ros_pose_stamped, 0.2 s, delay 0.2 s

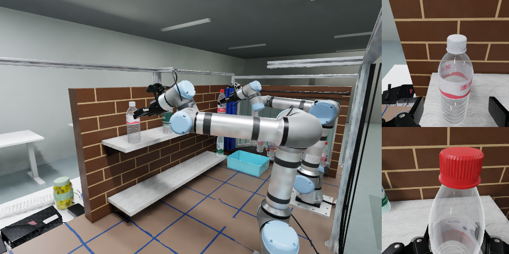R 649 -307 611, 90 -8 -43, -9 -100 0, 61. L 658 437 610, 90 4 -42, 5 -100 -1, 88. Camera -125 1032 774, 61 -76 -22, -78 -62 0
right_pose: {position: {x: 0.6494, y: -0.3075, z: 0.6114}, orientation: {x: 0.843, y: -0.038, z: 0.535, w: 0.021}}
right_gripper: {position: 0.0612}
left_pose: {position: {x: 0.6585, y: 0.4373, z: 0.6095}, orientation: {x: -0.844, y: -0.017, z: -0.536, w: 0.015}}
left_gripper: {position: 0.0876}

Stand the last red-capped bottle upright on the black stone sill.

right_pose: {position: {x: 0.6129, y: -0.4782, z: 0.5304}, orientation: {x: 0.827, y: -0.179, z: 0.522, w: 0.110}}
right_gripper: {position: 0.0217}
left_pose: {position: {x: 0.6585, y: 0.4373, z: 0.6094}, orientation: {x: -0.844, y: -0.018, z: -0.536, w: 0.015}}
